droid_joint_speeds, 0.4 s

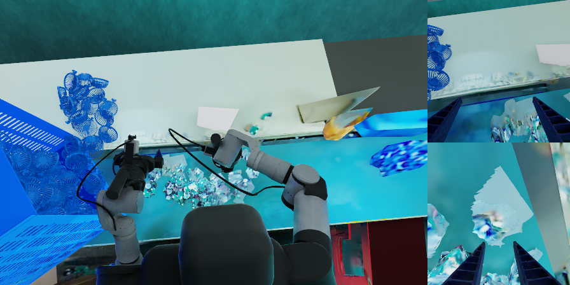R joints -62 -28 60 -75 -50 81 -100, 423 -102 32, 14 1 -99, 91 -39 12, 41. L joints -9 10 8 -137 15 84 93, 440 225 226, 80 -12 -59, -16 -99 -2, 103. Camera 78 -14 1220, 35 -2 -94, -9 -100 -1

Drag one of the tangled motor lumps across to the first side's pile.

[0.07, -0.13, -0.05, -0.07, -0.12, -0.12, -0.18, 0.75, 0.00, 0.00, 0.00, 0.00, 0.00, 0.00, 0.00, 0.00]
